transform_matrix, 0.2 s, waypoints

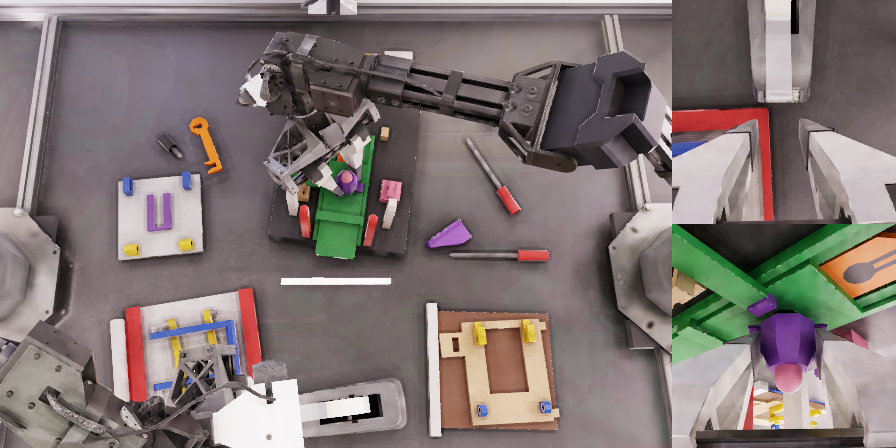R 128 -13 64, -33 -33 -89, 68 -73 2, 27. L -170 88 131, 5 -38 -92, -99 -13 0, 22. Camera -161 14 798, 30 -2 -96, -1 -100 1
right matrix: 0.651 0.683 -0.330 0.128 0.600 -0.730 -0.328 -0.013 -0.465 0.015 -0.885 0.064; gripper: 0.027
left matrix: 0.120 -0.991 0.053 -0.170 -0.914 -0.131 -0.384 0.088 0.387 -0.002 -0.922 0.131; gripper: 0.022

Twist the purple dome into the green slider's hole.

right matrix: 0.648 0.686 -0.331 0.130 0.607 -0.728 -0.319 -0.011 -0.459 0.006 -0.888 0.072; gripper: 0.015
left matrix: 0.122 -0.991 0.053 -0.171 -0.912 -0.133 -0.388 0.084 0.392 -0.001 -0.920 0.132; gripper: 0.021
